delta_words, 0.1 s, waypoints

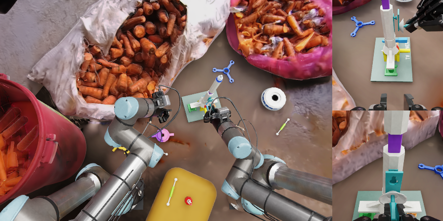R 220 1088 275, -18 71 68, 97 2 24, 11. L 9 1021 263, 48 85 22, 28 9 -96, 26. Camera 1265, 0 97 24, 100 0 0

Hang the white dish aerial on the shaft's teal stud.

R left 1 up 1 away 5 tipaway 0 close 11 L right 0 tipright 1 close 1
